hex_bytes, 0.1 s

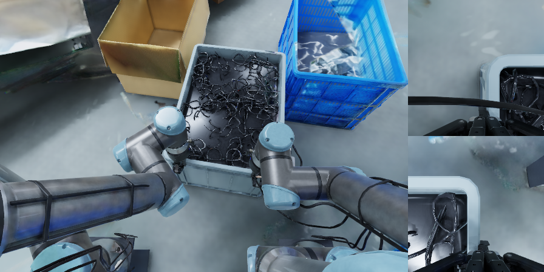R 156 773 234, -1 100 0, -18 -1 -98, 0. L -102 774 282, 0 100 -1, 18 1 98, 0. Camera 1126, -3 89 45, 100 3 0

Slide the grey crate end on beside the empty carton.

8017E7801800800800FFF80281B800800800800FFF
